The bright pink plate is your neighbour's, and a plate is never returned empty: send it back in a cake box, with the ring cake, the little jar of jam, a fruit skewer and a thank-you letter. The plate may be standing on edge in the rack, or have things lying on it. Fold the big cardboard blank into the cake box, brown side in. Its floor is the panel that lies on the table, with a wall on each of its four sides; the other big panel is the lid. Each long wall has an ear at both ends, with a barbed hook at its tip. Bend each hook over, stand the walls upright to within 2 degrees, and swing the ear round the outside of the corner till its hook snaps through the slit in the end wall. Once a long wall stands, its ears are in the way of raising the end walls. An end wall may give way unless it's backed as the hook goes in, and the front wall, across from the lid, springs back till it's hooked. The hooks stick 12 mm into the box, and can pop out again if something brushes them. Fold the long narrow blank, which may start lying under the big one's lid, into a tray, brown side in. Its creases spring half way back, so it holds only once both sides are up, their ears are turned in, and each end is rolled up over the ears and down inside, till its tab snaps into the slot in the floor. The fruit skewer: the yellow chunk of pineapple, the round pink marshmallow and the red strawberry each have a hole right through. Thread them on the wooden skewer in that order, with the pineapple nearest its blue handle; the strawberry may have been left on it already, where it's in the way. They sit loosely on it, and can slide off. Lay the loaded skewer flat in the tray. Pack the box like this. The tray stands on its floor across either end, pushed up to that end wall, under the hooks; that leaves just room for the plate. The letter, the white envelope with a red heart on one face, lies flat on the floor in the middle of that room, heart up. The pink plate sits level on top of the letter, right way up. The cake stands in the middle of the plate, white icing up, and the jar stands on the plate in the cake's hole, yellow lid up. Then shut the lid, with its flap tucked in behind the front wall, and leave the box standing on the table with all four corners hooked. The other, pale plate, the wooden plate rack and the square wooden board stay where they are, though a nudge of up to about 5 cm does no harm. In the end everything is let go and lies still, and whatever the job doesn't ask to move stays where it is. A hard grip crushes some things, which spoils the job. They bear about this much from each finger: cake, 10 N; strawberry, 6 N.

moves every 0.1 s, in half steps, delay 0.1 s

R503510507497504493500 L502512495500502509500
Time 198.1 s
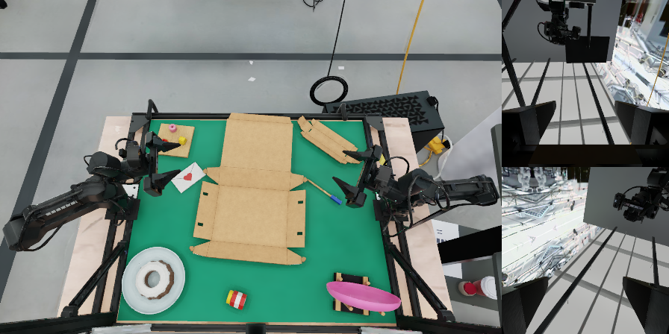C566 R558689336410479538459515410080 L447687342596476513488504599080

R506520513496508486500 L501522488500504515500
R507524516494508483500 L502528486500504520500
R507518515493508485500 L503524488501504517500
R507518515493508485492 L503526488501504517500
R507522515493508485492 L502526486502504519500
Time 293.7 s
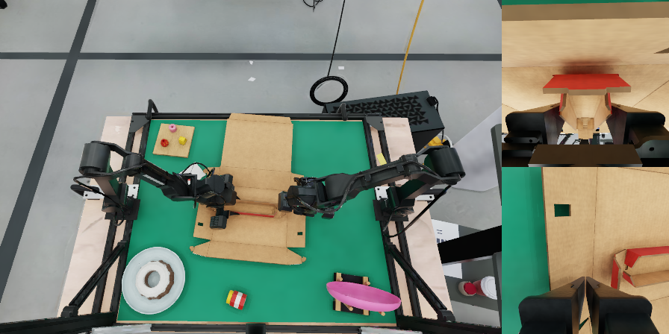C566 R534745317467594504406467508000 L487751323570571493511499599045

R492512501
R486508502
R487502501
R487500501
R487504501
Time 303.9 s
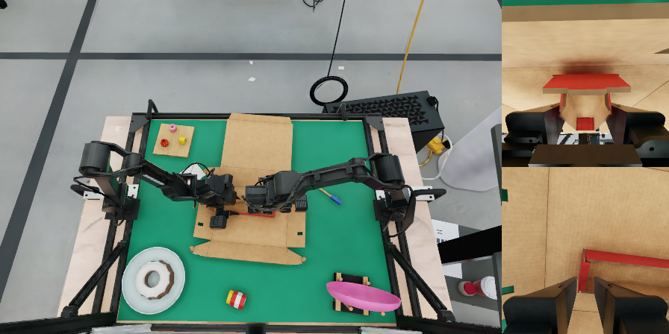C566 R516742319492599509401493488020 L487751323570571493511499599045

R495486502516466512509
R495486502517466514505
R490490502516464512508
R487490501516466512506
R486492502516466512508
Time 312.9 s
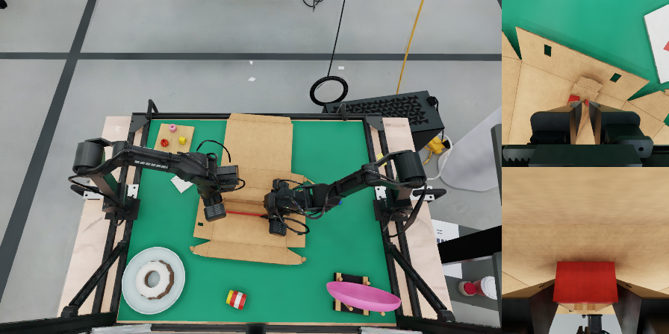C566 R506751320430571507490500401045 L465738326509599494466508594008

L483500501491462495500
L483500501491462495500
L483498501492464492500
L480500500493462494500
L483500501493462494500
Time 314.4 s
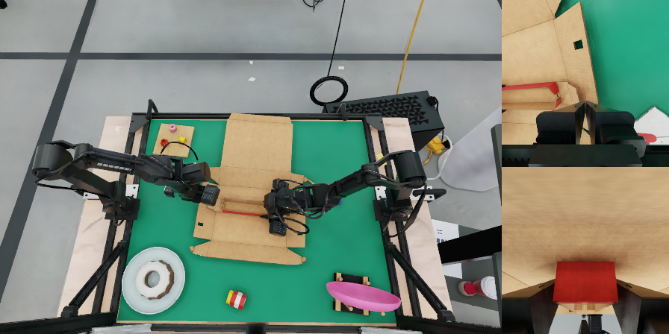C566 R506751320430571507490500401045 L456741326531595495408532521000

L506528499497484497500
L508528499499490498500
L506526499499490498500
L504516498500494500500
L508510499
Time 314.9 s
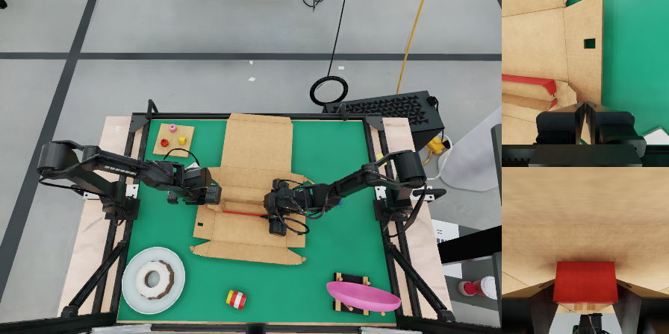C566 R506751320430571507490500401045 L458747326534594497407534511000

L513506499
L513504499
L513502499
L515502500
L514502498
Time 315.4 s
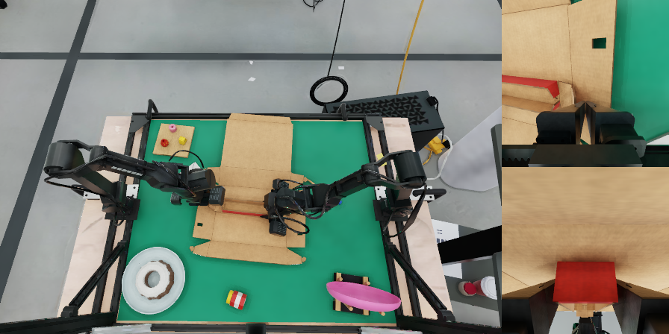C566 R506751320430571507490500401045 L461748326533594498406533511000

L508502499
L508500499
L509500500
L511500500
L508500499
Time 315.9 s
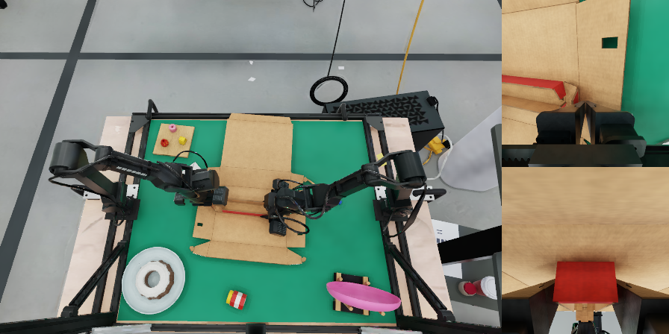C566 R506751320430571507490500401045 L463748326533594498406533511000

L508500499
L508500499
L509500500
L506500499
L506498499
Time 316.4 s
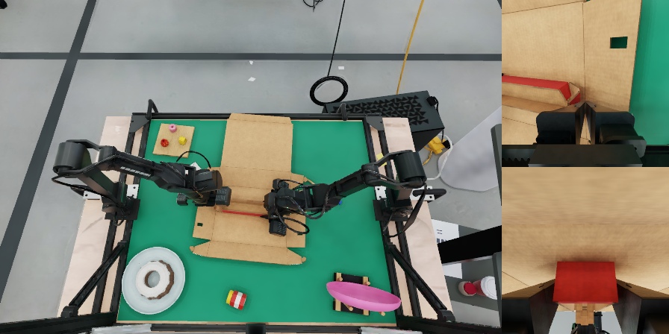C566 R506751320430571507490500401045 L465748325533594498406534511000

L506498499499500503500
L508496499
L508498499500500504500
L508498499500500504500
L505496498
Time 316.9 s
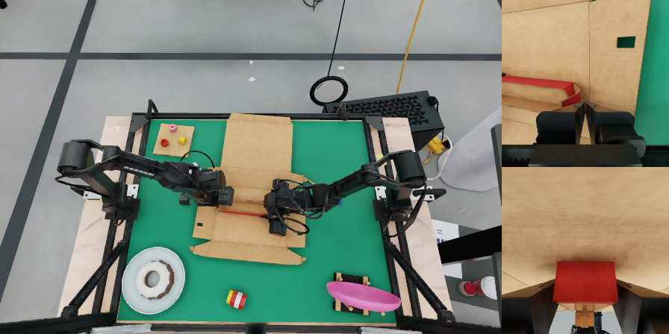C566 R506751320430571507490500401045 L467748325531595497405531511000

hold
hold
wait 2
L504500500
L507500501
L509500500
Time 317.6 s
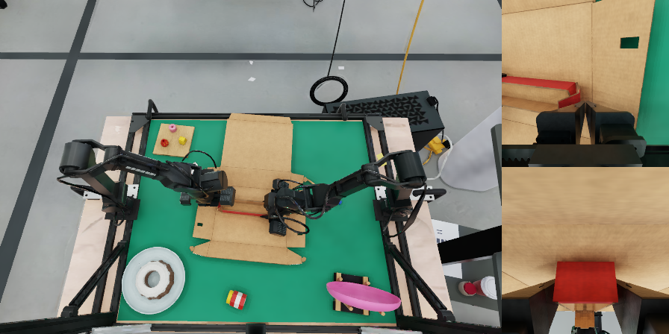C566 R506751320430571507490500401045 L468747325530595497405531511000

L508500499
L506500499
L506500499
L506500499
L508500499
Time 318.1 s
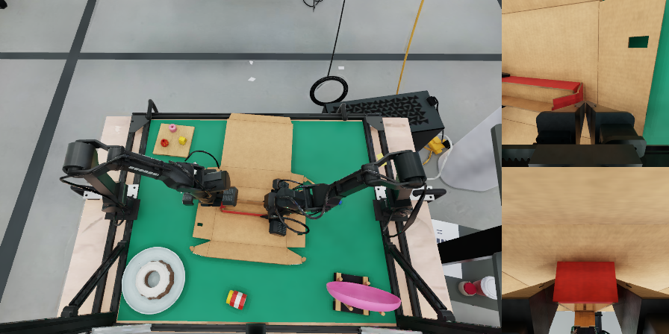C566 R506751320430571507490500401045 L470747325530595497405531511000

L508500499
L506500499
L506500499
L508498499
L500500500
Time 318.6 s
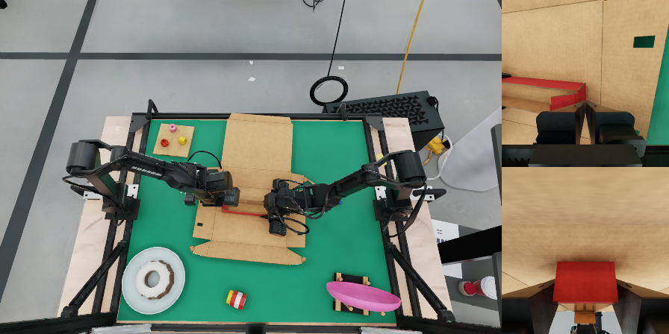C566 R506751320430571507490500401045 L471748325529596497405529511000

L500500500
L500498500
hold
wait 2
L498494501500500504514
L494490501501500508506
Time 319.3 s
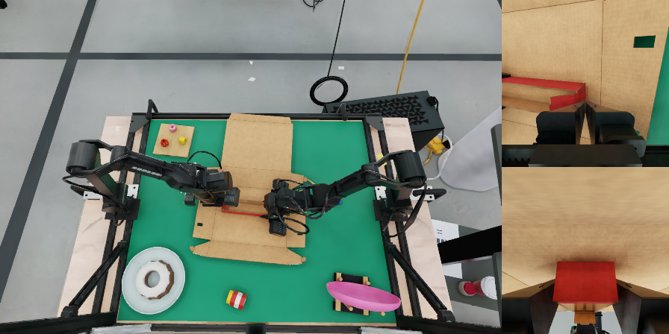C566 R506751320430571507490500401045 L470747325529596498405529511002

L491488500501500508505
L494486501501500508500
L492488501501498513506
L492488501500498515506
L491488500500500515509
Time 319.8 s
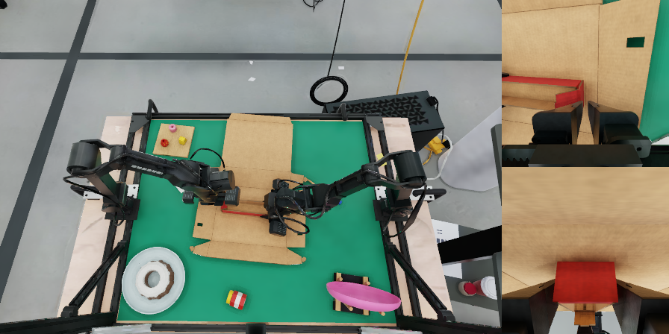C566 R506751320430571507490500401045 L469744325520598499403520511009

L491488500502500514507
L499492498503500521517
L506498499502500525514
L511502500503500521516
L511504500503500516509
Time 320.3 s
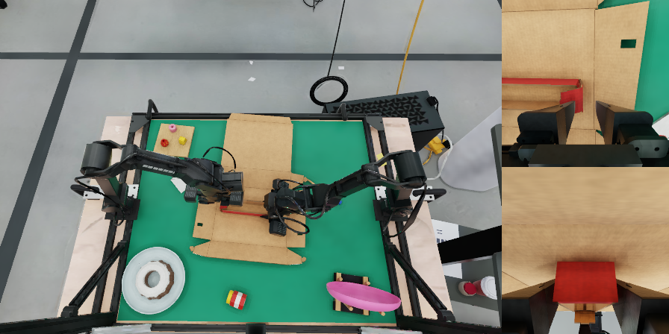C566 R506751320430571507490500401045 L470742325504600500401504511031

L509508500502500510500
L506512499
L504510498
L504508500
L503510501
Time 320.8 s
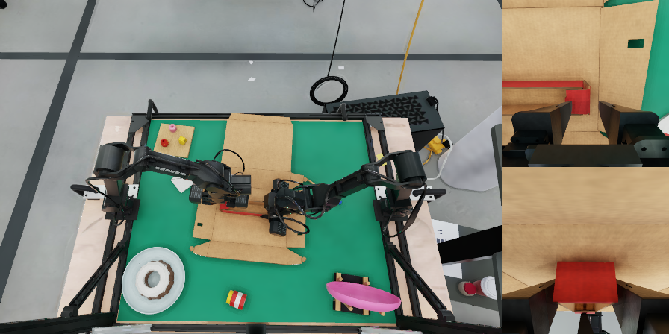C566 R506751320430571507490500401045 L472744325500600501401500511036

L503510501
L501510502498500501489
L500510500498500501489
L500510500501500502493
L498512501
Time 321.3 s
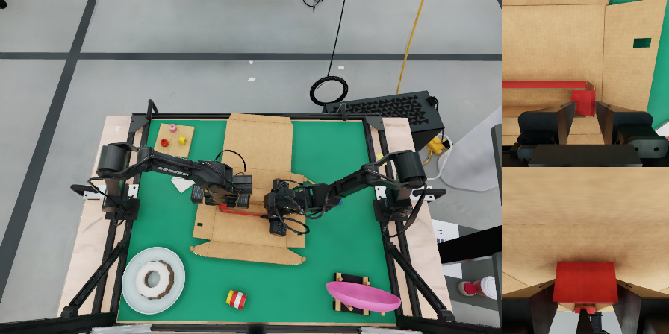C566 R506751320430571507490500401045 L473746325500600501401500511026

L500512500
L497508499
L496510500499500503491
L496512500498500501491
L496512500500500500494
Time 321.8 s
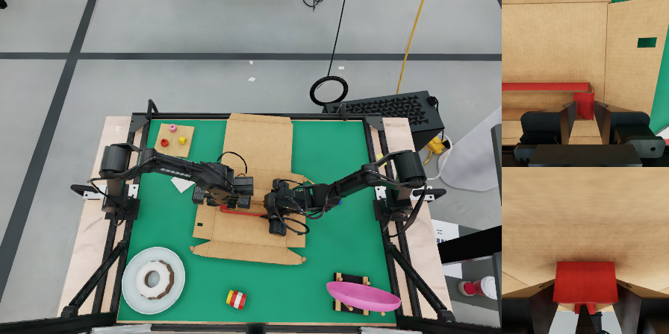C566 R506751320430571507490500401045 L473747325500600501401500511018

L496510500
L496510500501500502493
L496510500499500503493
L496508500499500503492
L496504502
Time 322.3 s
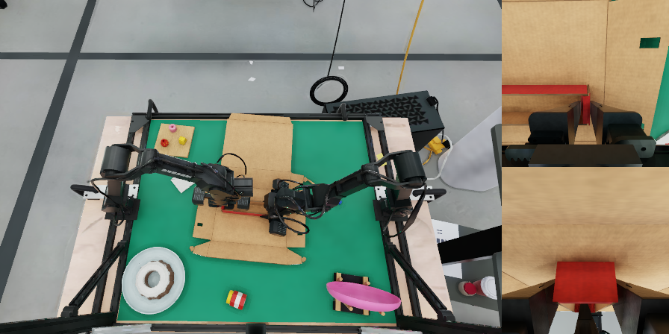C566 R506751320430571507490500401045 L473749325500600501401500511009

hold
hold
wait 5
R502500499500500500514 L500502500500500500511
R500500500500500500511 L500502500500500500511
R501500502500500500507 L498502501500500500508
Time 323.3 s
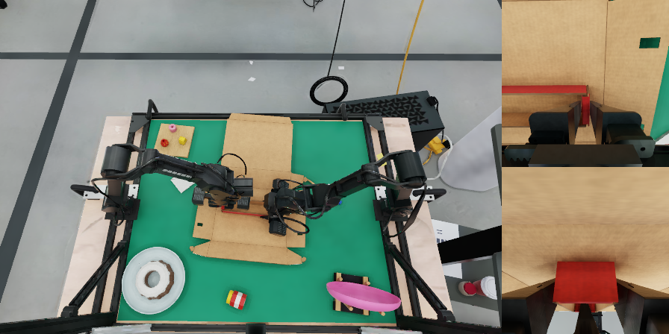C566 R506751320430571508489500401055 L473750325500600501401500511018

hold
hold
hold
R501482502 L500480500
R502464499 L498464501
R500452500 L502452499
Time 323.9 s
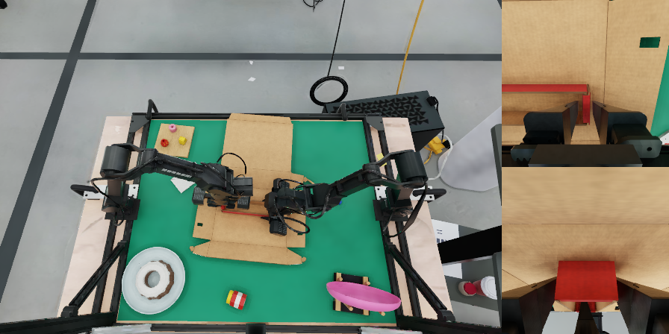C566 R507749320430571508490500401055 L473746325500600501401500511018

R497450499 L502454499
R500462500 L499464503
R503472501499502498500 L496476506
R512484501498504496500 L491488515500504500500
R519490503498504495500 L487492521
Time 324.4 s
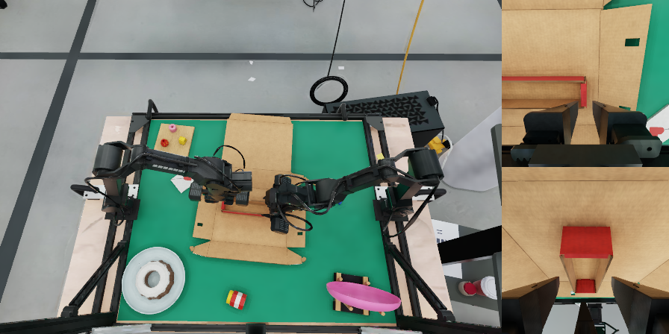C566 R508741320432573508489500401055 L472739326500600501401500511018

R521494504497506493500 L483496525500506500500
R518494505498506495500 L485496520
R518494505496506495500 L485498520501504502511
R521496504498506495500 L486498522500504500511
R525498502497506493500 L483498525500504500507
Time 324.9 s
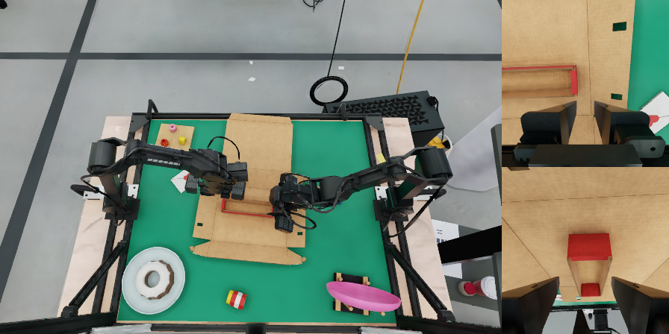C566 R513740321437577509484498401055 L468738332499600500401499515028

R526498504497506493500 L483498525500504500500
R524498505497506493500 L483498525500506500500
R524498505495506494500 L485498524
R523498503495506494500 L485498524500506500500
R517498503498504495500 L488498516
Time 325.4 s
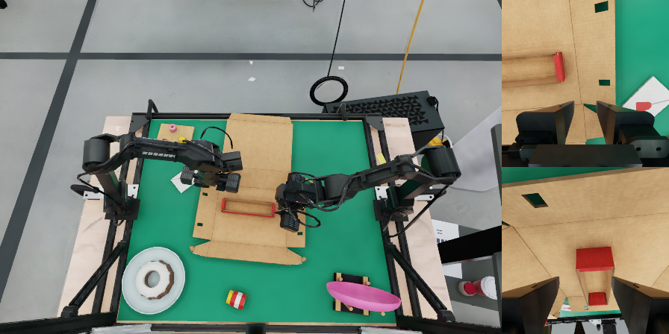C566 R520740322443581510478497402055 L464737338499600500402499519029

R517498503498504495494 L488498518500504500508
R519496503498506495494 L486500522500504500508
R523498503498506495500 L485500524500504500505
R523498503497506493500 L483500525
R524498505495506494500 L485498524500504500500
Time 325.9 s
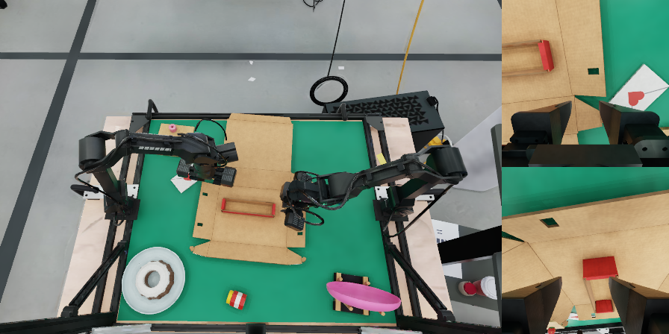C566 R525740322448585510474496403050 L460737343499600500403499522037

R523496503495506494500 L482498523500506500500
R524496505498508495500 L482498523
R516498502498506496500 L487498519
R516500502498504495500 L488498518500504500507
R521498504497504493500 L487498519500506500507
